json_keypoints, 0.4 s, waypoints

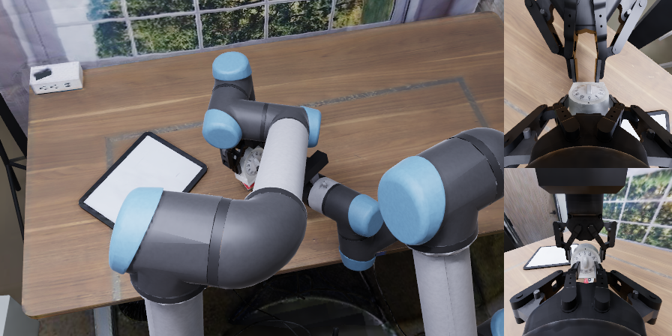R 493 115 156, 77 53 -36, 57 -82 -1, 30. L 537 152 137, -15 -10 -98, -58 82 1, 76. Camera -165 293 1238, 52 -11 -85, -20 -98 0
{"right": {"points": [401.4, 50.9, 198.7, 479.2, 135.5, 156.0, 507.5, 94.6, 155.7]}, "left": {"points": [554.9, 163.2, 254.7, 509.6, 191.0, 136.8, 565.3, 112.3, 136.3]}}

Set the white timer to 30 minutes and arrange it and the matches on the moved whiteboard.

{"right": {"points": [409.2, 58.6, 192.0, 486.4, 143.9, 149.6, 515.1, 102.9, 149.0]}, "left": {"points": [555.4, 163.8, 254.8, 521.5, 175.0, 136.8, 554.0, 128.9, 136.6]}}
